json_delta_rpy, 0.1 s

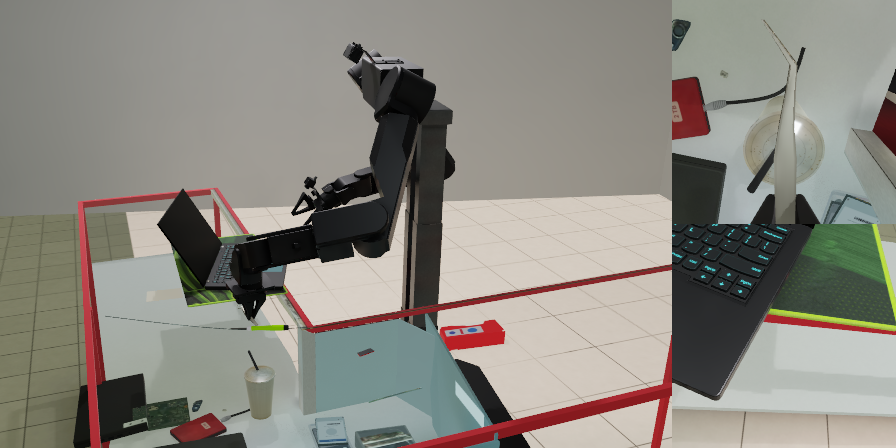R 345 -169 74, 85 11 -52, 21 -97 15, 99. L 516 331 15, 3 -13 -99, -93 -36 2, 8. Base. Camera 533 1870 807, -14 -93 -34, -99 15 0

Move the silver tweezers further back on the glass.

{"left": {"position": {"x": 4.9, "y": 2.4, "z": 8.6}, "rotation": {"roll": 0.3, "pitch": 0.3, "yaw": 3.3}, "grip": 0.03}}
